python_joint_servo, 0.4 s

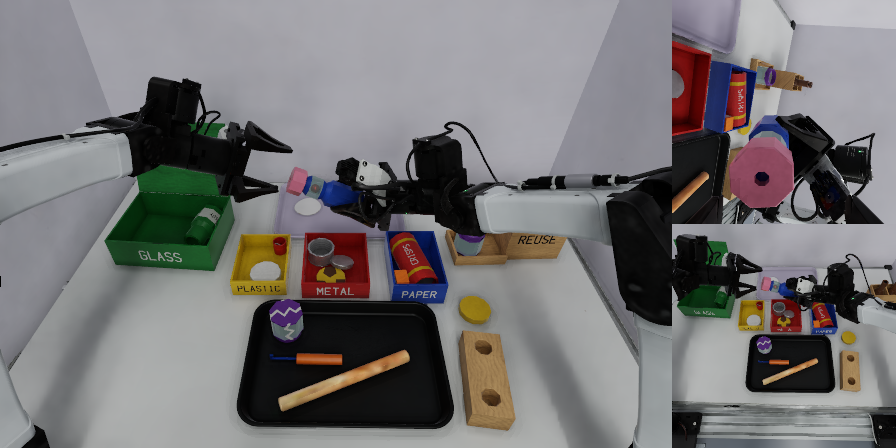R joints 34 115 83 12 -33 -41, 426 0 221, 36 89 -28, -85 19 -49, 44. L joints -23 104 91 -19 44 -70, 420 107 283, 30 -87 -40, 19 -36 91, 71. Camera -169 5 677, 75 0 -66, 1 -100 1
right.servo_j([0.590, 2.009, 1.453, 0.215, -0.568, -0.721])
right.gripper.move(0.044)
left.servo_j([-0.398, 1.818, 1.580, -0.334, 0.769, -1.226])
left.gripper.move(0.071)

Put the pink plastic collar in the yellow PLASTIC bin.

right.servo_j([0.588, 2.018, 1.452, 0.223, -0.575, -0.718])
right.gripper.move(0.000)
left.servo_j([-0.399, 1.829, 1.568, -0.370, 0.767, -1.227])
